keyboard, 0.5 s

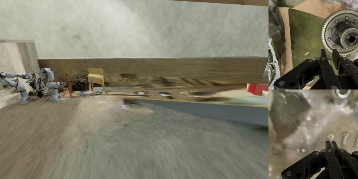R -2124 1201 2565, 2 99 -11, 98 0 18, 5. L -2391 1015 2754, 0 100 0, -98 0 -19, 17. Camera 1229, 0 36 93, 100 0 0

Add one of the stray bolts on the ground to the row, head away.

R> x5
